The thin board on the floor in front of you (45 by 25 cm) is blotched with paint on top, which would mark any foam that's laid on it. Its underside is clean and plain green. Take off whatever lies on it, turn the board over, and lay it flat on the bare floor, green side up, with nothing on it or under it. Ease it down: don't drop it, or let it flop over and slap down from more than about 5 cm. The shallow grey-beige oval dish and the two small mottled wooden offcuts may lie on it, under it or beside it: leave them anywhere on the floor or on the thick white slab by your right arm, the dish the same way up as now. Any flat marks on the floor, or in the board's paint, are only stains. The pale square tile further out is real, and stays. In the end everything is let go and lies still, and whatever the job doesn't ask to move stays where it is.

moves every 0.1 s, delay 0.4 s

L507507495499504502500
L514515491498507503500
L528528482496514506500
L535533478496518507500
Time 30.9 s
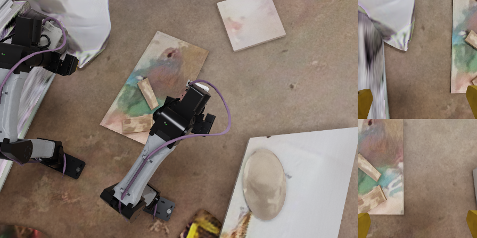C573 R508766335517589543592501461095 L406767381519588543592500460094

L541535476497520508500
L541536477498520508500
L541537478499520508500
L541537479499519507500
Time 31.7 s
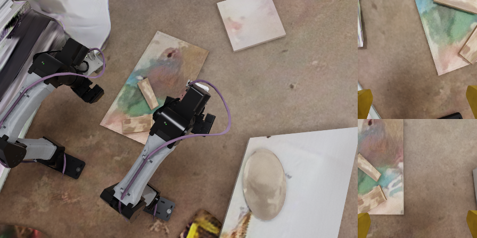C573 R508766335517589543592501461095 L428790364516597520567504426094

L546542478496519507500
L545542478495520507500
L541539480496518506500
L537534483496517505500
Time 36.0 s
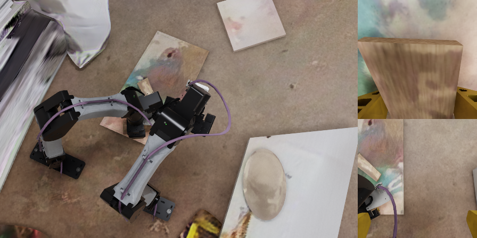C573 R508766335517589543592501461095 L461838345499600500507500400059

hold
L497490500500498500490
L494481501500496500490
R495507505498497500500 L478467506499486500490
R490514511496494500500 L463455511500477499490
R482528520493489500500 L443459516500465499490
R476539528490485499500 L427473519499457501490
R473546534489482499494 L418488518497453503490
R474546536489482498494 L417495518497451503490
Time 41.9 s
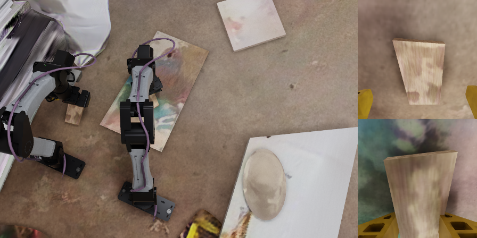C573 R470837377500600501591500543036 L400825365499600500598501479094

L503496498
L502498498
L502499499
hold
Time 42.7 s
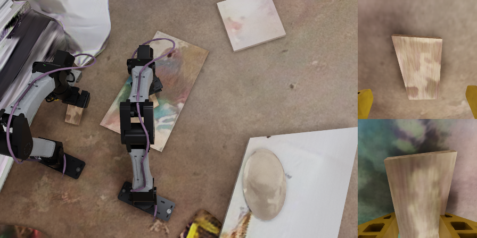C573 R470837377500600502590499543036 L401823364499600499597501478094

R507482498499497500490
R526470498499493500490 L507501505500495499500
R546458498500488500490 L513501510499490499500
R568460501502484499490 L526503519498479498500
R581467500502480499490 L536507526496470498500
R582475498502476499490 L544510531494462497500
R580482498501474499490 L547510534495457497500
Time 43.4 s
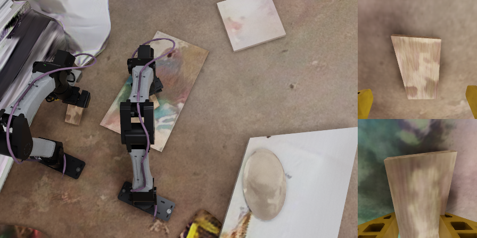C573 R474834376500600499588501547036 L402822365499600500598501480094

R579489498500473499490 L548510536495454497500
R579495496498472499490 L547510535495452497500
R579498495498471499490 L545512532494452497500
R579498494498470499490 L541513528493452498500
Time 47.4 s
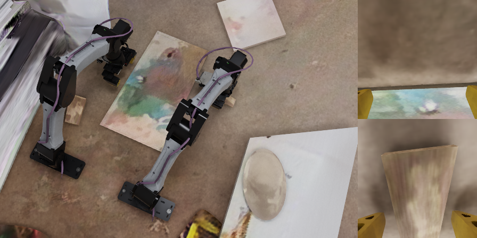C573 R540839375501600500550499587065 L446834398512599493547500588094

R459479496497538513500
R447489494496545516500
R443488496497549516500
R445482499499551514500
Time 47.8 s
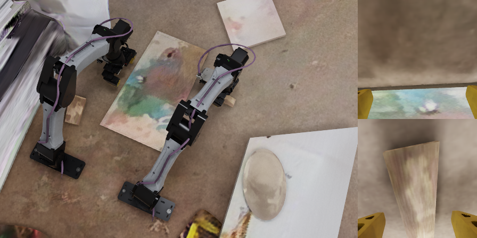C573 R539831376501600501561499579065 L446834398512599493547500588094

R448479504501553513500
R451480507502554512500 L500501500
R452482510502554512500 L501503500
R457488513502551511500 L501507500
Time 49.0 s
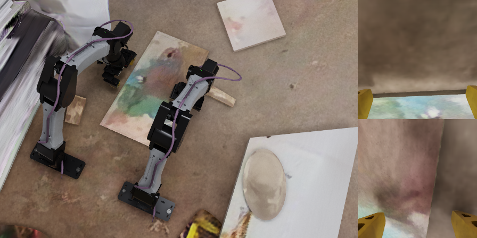C573 R503837369469595508587532463065 L446837397512599493547500588094

R494501512506499501500 L501508499
R494501512506498501500 L501507499
R495501512506498501500 L502505499
R495501512506498501500 L501505499
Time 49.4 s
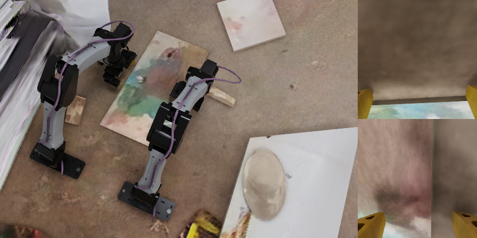C573 R503837370469595510585532458065 L446839397513599494547499588094

R494501512506498501500 L501505499
R494501512506498501500 L501505499
R494501511506498501500 L501504499
R495501511506498501500 L501503499
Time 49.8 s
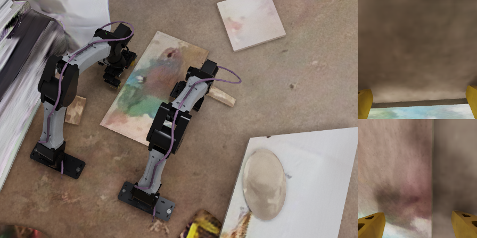C573 R503837370469595510585532458065 L446839397513599494547499588094

R495501511505498501500 L501503499
R494501511505498501500 L501502499
R495501511505498501500 L501503499
R495501510505498501500 L501502499
R496502506503498501500 L501502499
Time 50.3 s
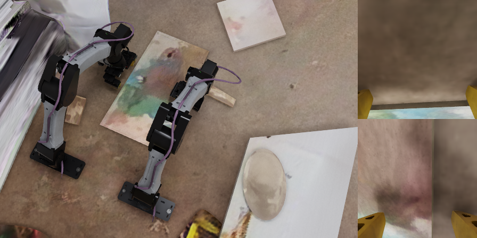C573 R503837370469595511585532458065 L446840397513599494547500589094

R497502503 L501502499
R497502502 L501502499
R497502502 L501502500
R497502502 L500502500
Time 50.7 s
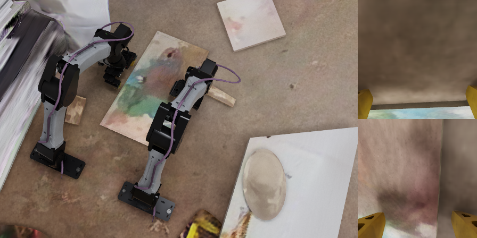C573 R502837373469594514585534460065 L446840397513599494546500589094

R497502502 L500502500
R497502502 L500502500
R497502502 L500502500
R497502502
R497502501
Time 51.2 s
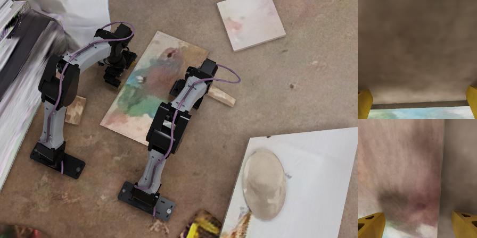C573 R502837373469594515585535460065 L446840397512599493546500589094

R497502501
R497502501 L500502500
R496500502 L501500499
R496498502 L502498498
R493499503 L504498497
R492499503 L506498497
R492499501 L507498496
R491498500499500502500 L508498496499501498500
R490497500499500504500 L508497496499501497500
R487497500499500505500 L510497495498502496500
R485496500500499505500 L512497494498502495500
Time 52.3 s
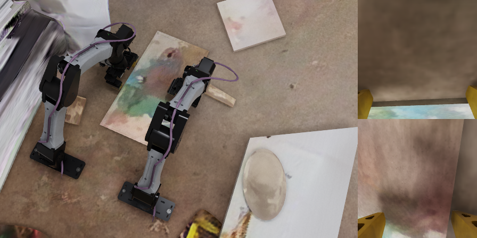C573 R500837375469594516586535463065 L448840396512599493547500588094

R484496501500499506500 L513496493498502494500
R484496501500499506500 L513496493498502494500
R484496501500499506500 L513496493498502494500
R484496501500499506500 L513496493498502494500
R484496501500499506500 L513496493498502494500
R484496501500499506500 L513496493498502494500
R484496501500499506500 L513496493498502494500
R484496501500499506500 L513496493498502494500
R484496501500499506500 L513496493498502494500
R484496501500499506500 L513496493498502494500
R484496501500499506500 L513496493498502494500
R484496501500499506500 L513496493498502494500
R484496501500499506500 L513496493498502494500
R484496501500499506500 L513496493498502494500
R479494503501498509500 L522494488496503492500
R473492504502497512500 L531493484495504489500
R468489506504496515500 L541491478493505486500
R463487508505496518500 L551488472492507482500
R462484509507495520500 L560487468491507480500
R460480510508494522500 L568485463489508477500
R462475510509494523500 L574484460489508476500
R464469510510494524500 L579483457488509474500
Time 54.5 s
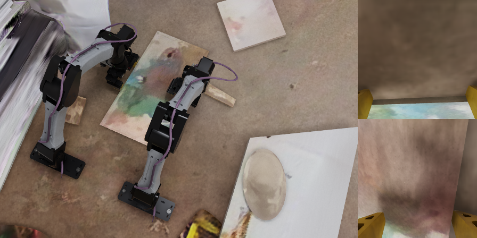C573 R500837375469593517586535463066 L448840396511599494546501589094

R467465509510495523500 L582483455488509474500
R469461508509495522500 L584483455488510473500
R470459508509495522500 L585483455488510473500
R470457509509495522500 L585483455488510473500
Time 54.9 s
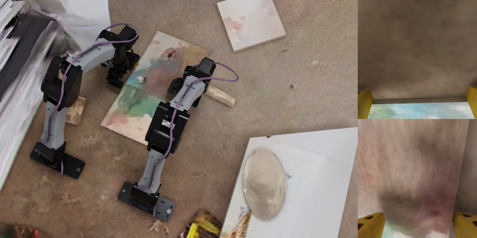C573 R501836375467593518586537464066 L449840396509599494546501589094

R472459508510495521500 L586483454488510472500
R473462507509496521500 L588482453488510472500
R500500500500500500500 L500500500500500500500
R500500500500500500500 L500500500
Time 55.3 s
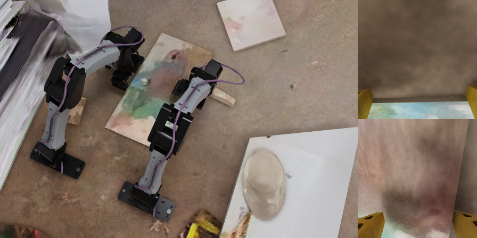C573 R506834373467593518585538464067 L454839393508600494545502589094

R495500501
R499497499
R506498496
R508498495
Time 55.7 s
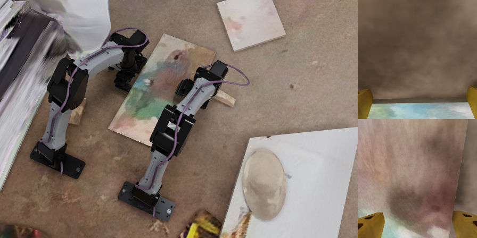C573 R506833373464591519585540466066 L455840393506600495545502590094

R508498495498502499500
R508499495498502499500
R507499495498502499500
R506499496
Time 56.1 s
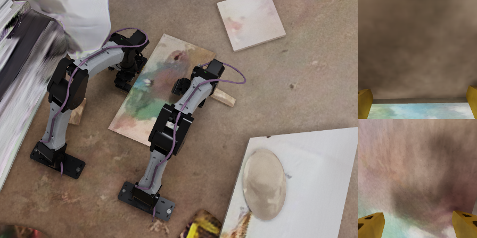C573 R504833374463591520585542467066 L455840393506600495544502590094

R506499496
R505499497
R503498499
R502498501
R501498502
R501499502
hold
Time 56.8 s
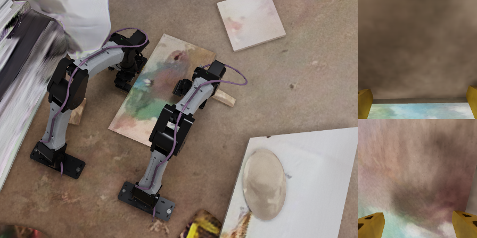C573 R505833372463591519584542466066 L455840393506600495544502590094

hold
hold
R504500495498501499500 L503499498499503495500
R508500490495503498500 L504498497498504491500
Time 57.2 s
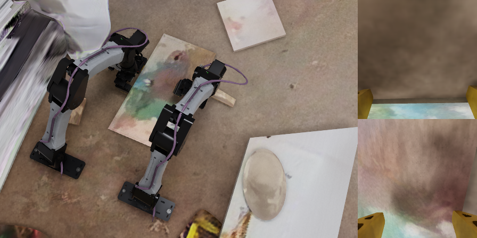C573 R506832373464591519585541465066 L455840393506600495545502589094

R515501487495503497500 L509497495497505490500
R522502486495503495500 L515496492497505491500
R521507488496502495500 L518496490497504492500
R517510490497500496500 L522495488497504492500
R508512494498498498500 L523495488497504492500
R503513497499498499500 L524495488497504492500
R499510499 L523495488497505492500
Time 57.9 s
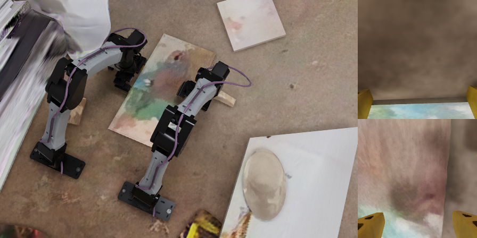C573 R511832369468593516584536460066 L455840393510599494545501589094

R497508501 L523495488497505492500
R494507501 L523495488497505492500
R493507500 L523495488497505492500
R489506501 L523495488497505492500
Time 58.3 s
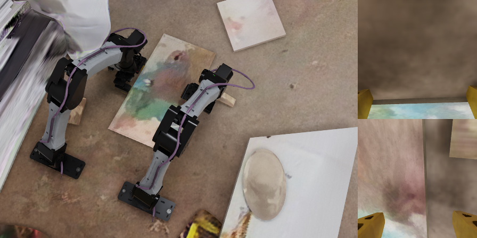C573 R513834368470594515585534459066 L455840393510599494545501589094

R485505502500498502500 L523495488497505492500
R484504503501498503500 L523495488497505492500
R485503503501498504500 L523495488497505492500
R488502502501499504500 L523495488497505492500
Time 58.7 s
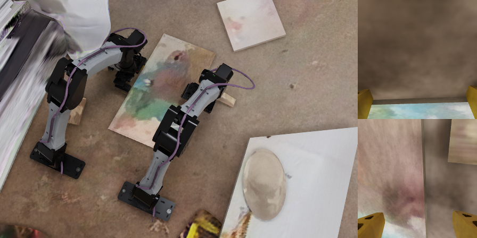C573 R513835369470594515585533460066 L455840393510599494545501589094

R490502501501499503500 L523495488497505492500
R491502501501499503500 L523495488497505492500
R491502501501499503500 L523495488497505492500
R491502501501499503500 L523495488497505492500
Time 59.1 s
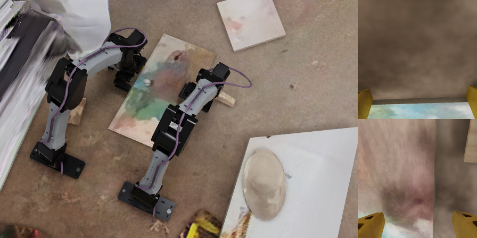C573 R511835369469594515585534461066 L455840393510599494545501589094

R491502501501499503500 L523495488497505492500
R493502501 L523495488497505492500
R495502500 L523495488497505492500
L523495488497505491500
L523495488497505492500
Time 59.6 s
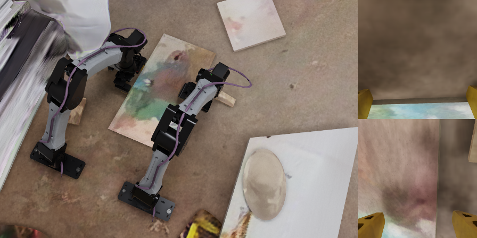C573 R510835370468593515585535461066 L455840393510599494545501589094

L523495488497505492500
L523495488497505492500
L523495488497505492500
R500500500 L500500500500500500500
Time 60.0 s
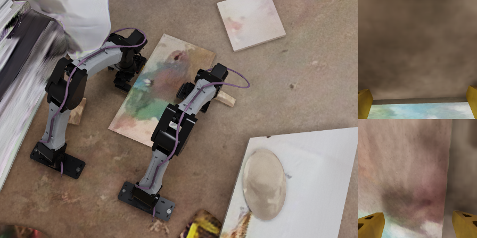C573 R508836369466593515585537462066 L455840393510599494545501589094

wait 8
R497500503 L503499499499502498500
R493501506501499498500 L505497498499503496500
R488500508502499500500 L510496495498503494500
R485498508502498503500 L516495492497504491500
R473487513506497510500 L533491482494507485500
R459476519510495517500 L550486472490509479500
R462468518511495518500 L556485469490509478500
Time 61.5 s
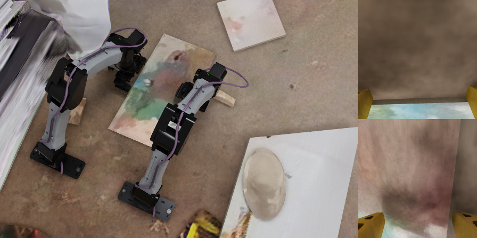C573 R507837371467593515585536462066 L455840393510599494545501589094

R465459517511495518500 L562484466490509477500
R477457512511496518500 L572484461490509477500
R488456507511496518500 L583483456490510477500
R496464503511497517500 L592482452490510477500
R498472502510496517500 L594482450490510477500
R500500500500500500500 L500500500500500500500
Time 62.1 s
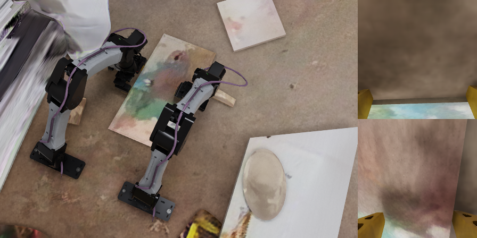C573 R508835370466593515585537462066 L456840393510599494545501589094

R500500500500500500500 L500500500500500500500
R504505496498501498500 L483501507
R505499499 L478501509500498502500
R505498499 L479501509501498503500
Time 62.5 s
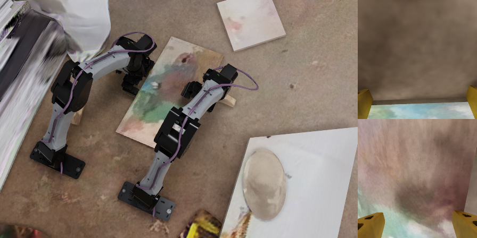C573 R512828370460589521582545465066 L467840388512599494547499588094

R505498499 L479501508502499505500
R505498499 L480501509502499506500
R506498499 L480500508503499506500
R505498500 L480500508503499506500
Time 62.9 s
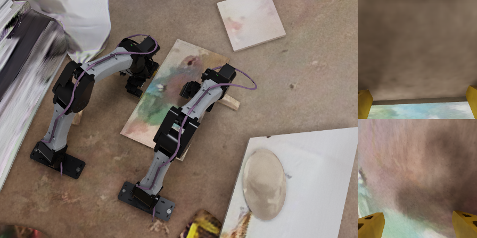C573 R511830369461590519582544464066 L468840387516598492547500588094

R508497498502501500479 L477491510504500507500
R512495496503502501479 L473482511505501507500
R519493494506503502507 L466460513509504508500
R522491492509503503517 L458439515512506509500
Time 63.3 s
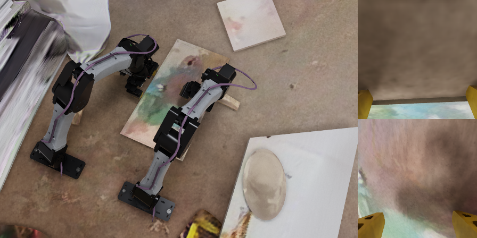C573 R511830369461590519582544464066 L468840387517598492547500588094

R520491493513504504505 L449415513522513510500
R517491494515504505500 L446399511530520509500
R514492496517504505492 L442395506535525510500
R514490499520504505494 L439401502536527513500
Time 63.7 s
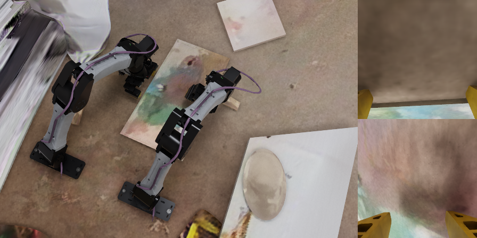C573 R517829367461589523580545461062 L464838387512599492551501586094

R514492500521505505491 L438408501536527515500
R513493501521505505494 L438412500535526516500
R511496503520505505489 L439411501533523515500
R510498505520505505491 L439409500530520514500
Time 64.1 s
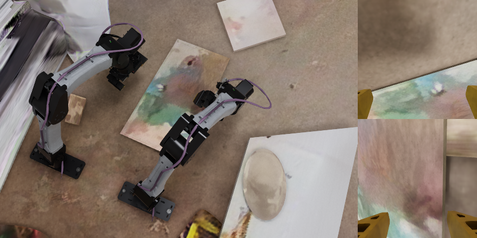C573 R523830362458584535575554461054 L452810387511598517569480570094

R507497506518504504492 L438409501527517514500
R505496506515503503500 L438407501525515513500
R502495507511501501500 L439405498525514511500
R500494507509500500500 L438406494524514511500
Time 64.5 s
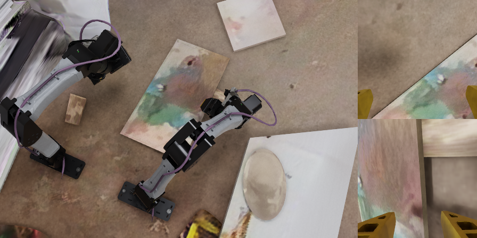C573 R528831360457575550568564464040 L440786384512590541586470541094

R499494506506499500500 L443414490522513510500
R498494504505499501500 L450423487519513510500
R498494503504499501500 L461442486515511508500
R499494503504499501500 L469455486512509507500
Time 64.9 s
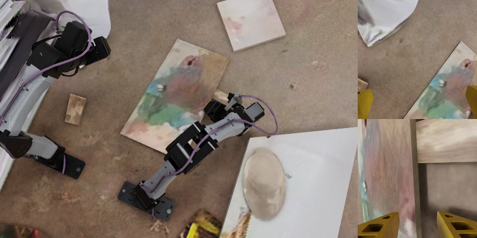C573 R529832361457569558566568468037 L426761386514581558593469520094

R499495502503500500500 L478473489508505506500
R499496501 L484481491506502504500
R500497501 L487485493505500503500
R500497500 L486484495506498502500
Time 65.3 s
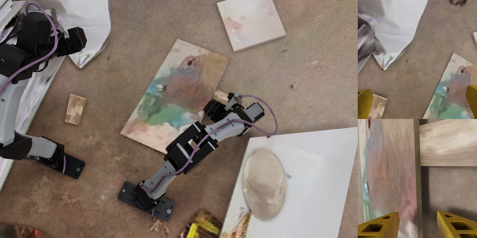C573 R529832361456567560565569470037 L415743385517572567596472505094

R500498500 L486482495507497501500
L485480495508497500500
L487482495508497500500
L490486495506498500500
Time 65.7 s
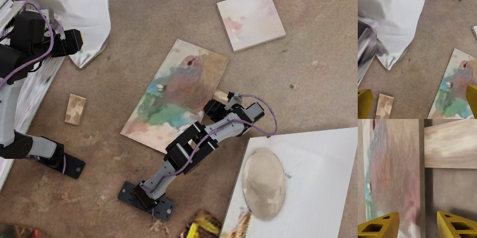C573 R529831362456566561566570471037 L415743384518574565597475501094

L494490497504498500500
L497495501
L498501503
L499503503
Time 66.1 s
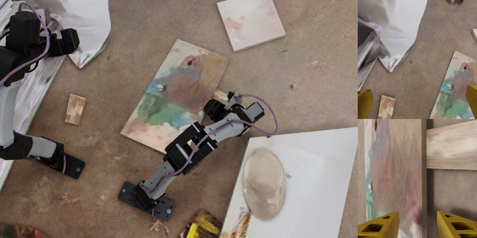C573 R529830362457566561566570471037 L412739382518571568597475501094

L500504503
L501504502
L501503502
L501503502
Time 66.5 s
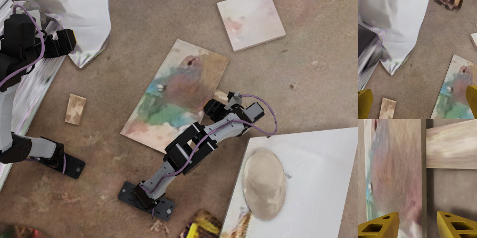C573 R529830362457566561566570471037 L411737382517569571597475501094

L501503502
L501502501
hold
hold
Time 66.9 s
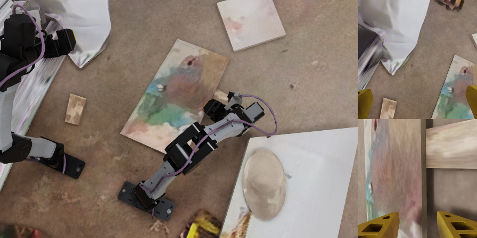C573 R529830362457566561566570471037 L411738383516569570597475501094

hold
R498503500500499501500
R496505500
R493508502
R490510503
R489509505
R488507508
R489503510
